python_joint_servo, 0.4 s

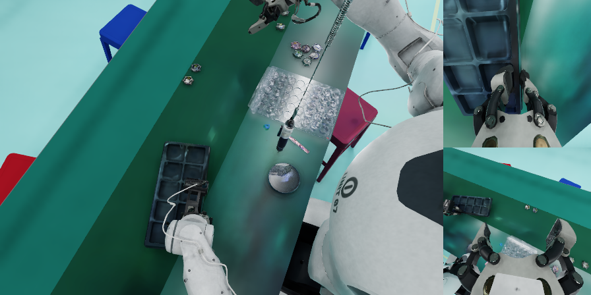R joints -87 -34 122 -105 -17 -24 67, 462 -442 380, 75 33 -57, 40 -91 0, 120. L joints 57 -67 -40 -87 64 -31 -58, 393 62 51, 17 -37 -91, -96 -29 -6, 12. Camera 258 186 962, 16 -37 -92, -91 -41 0
right.servo_j([-1.512, -0.589, 2.123, -1.833, -0.302, -0.422, 1.177])
right.gripper.move(0.120)
left.servo_j([1.003, -1.164, -0.700, -1.513, 1.110, -0.540, -1.019])
left.gripper.move(0.012)

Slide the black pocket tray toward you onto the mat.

right.servo_j([-1.521, -0.583, 2.124, -1.833, -0.298, -0.420, 1.167])
left.servo_j([1.075, -1.204, -0.657, -1.612, 1.144, -0.438, -1.078])
left.gripper.move(0.000)
